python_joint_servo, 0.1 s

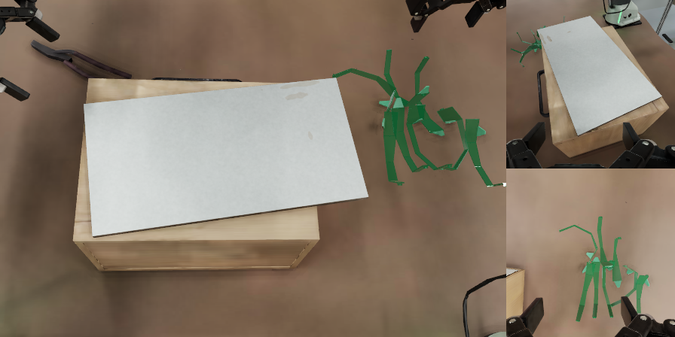R joints 13 -3 5 -121 1 118 8, 506 -364 288, 0 0 -100, 16 -99 0, 88. L joints -41 -15 17 -138 -47 120 108, 374 207 331, -19 -67 -71, -96 27 0, 88. Camera 0 1 917, 38 -10 -92, -2 -100 10
right.servo_j([0.219, -0.046, 0.081, -2.105, 0.013, 2.053, 0.145])
right.gripper.move(0.088)
left.servo_j([-0.709, -0.270, 0.300, -2.405, -0.817, 2.097, 1.882])
left.gripper.move(0.088)

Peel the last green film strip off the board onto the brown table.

finish()
